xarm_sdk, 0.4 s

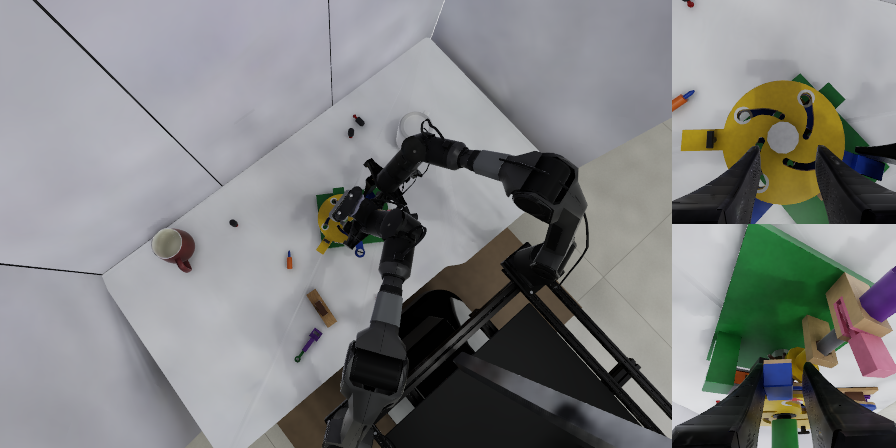R 379 -92 90, 3 50 -86, -100 7 1, 27. L 367 -9 150, 49 14 -86, 29 -96 1, 40. Camera 240 140 1022, 15 -12 -98, -63 -78 0
right.set_servo_cartesian([379.0, -92.2, 89.6, 179.6, 30.3, -94.1])
right.set_gripper_position(227)
left.set_servo_cartesian([366.9, -9.3, 149.8, 179.2, -30.4, 17.4])
left.set_gripper_position(342)

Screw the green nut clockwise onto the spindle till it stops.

right.set_servo_cartesian([378.8, -92.2, 89.6, 179.5, 30.3, -94.2])
right.set_gripper_position(221)
left.set_servo_cartesian([368.3, -8.0, 145.7, 179.6, -29.9, 18.1])
left.set_gripper_position(346)
